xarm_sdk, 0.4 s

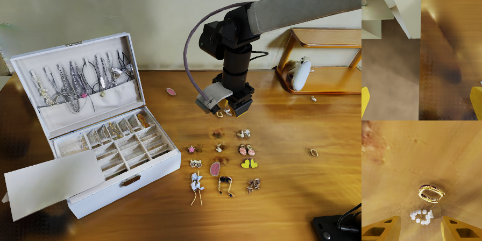R 336 -210 24, 5 -10 -99, 87 50 -1, 37. L 270 445 304, 46 -1 -89, 0 -100 1, 94. Camera -119 -15 453, 69 -10 -71, -9 -99 4
right.set_servo_cartesian([336.2, -209.8, 23.7, -179.5, 6.1, 120.0])
right.set_gripper_position(334)
left.set_servo_cartesian([270.3, 444.8, 303.8, 179.2, -27.4, 0.5])
left.set_gripper_position(850)

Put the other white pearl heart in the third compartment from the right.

right.set_servo_cartesian([335.9, -210.4, 11.8, -179.7, 6.1, 120.2])
right.set_gripper_position(338)
left.set_servo_cartesian([270.2, 444.9, 303.9, 179.2, -27.5, 0.5])
